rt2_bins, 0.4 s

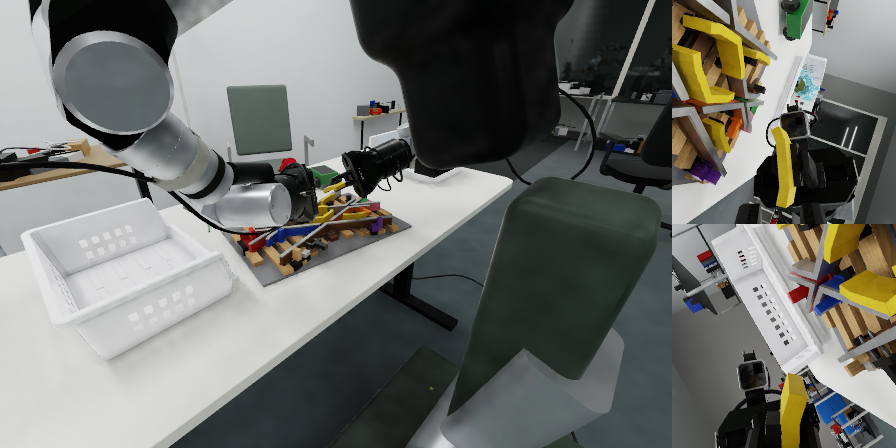R 234 -16 158, 33 90 -29, -47 -11 -88, 16. L 216 82 168, 40 -87 -29, 35 -15 93, 22. Camera -295 509 447, 62 -62 -48, -70 -71 0

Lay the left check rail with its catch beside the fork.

0 131 131 129 136 132 124 254 129 127 129 115 145 132 196
